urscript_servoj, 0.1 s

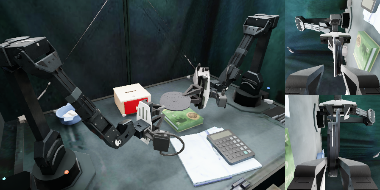R joints -8 3 63 -4 -64 -88, 27 -61 132, 3 100 -2, 1 2 100, 17. L joints -29 -4 64 -49 -68 113, -39 99 149, 26 -97 -1, 1 1 -100, 33. Camera -478 415 509, 77 -42 -48, -48 -88 -1
servoj([-0.1443, 0.0489, 1.0983, -0.0785, -1.1205, -1.5286]) # right
rq_move(175) # right
servoj([-0.5134, -0.0727, 1.1084, -0.8549, -1.1890, 1.9799]) # left
rq_move(104) # left

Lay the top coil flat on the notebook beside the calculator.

servoj([-0.0735, 0.0404, 1.1106, -0.0007, -1.1274, -1.5619]) # right
rq_move(254) # right
servoj([-0.4628, -0.0478, 1.0762, -0.8088, -1.1661, 1.9686]) # left
rq_move(106) # left
